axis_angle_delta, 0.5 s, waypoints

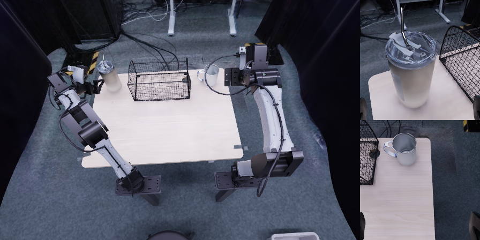R 347 -227 327, 70 0 -72, 1 -100 0, 97. L 492 442 195, 85 -37 -38, -39 -92 4, 97. Camera -196 25 949, 49 0 -87, -5 -100 -2

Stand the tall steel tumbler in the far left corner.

right position: 0.0 0.0 0.0; rotation: 0.63 -0.12 0.77 0.1; gripper: 9.8
left position: -12.8 -1.4 10.5; rotation: 0.09 0.32 0.94 40.3; gripper: 9.8
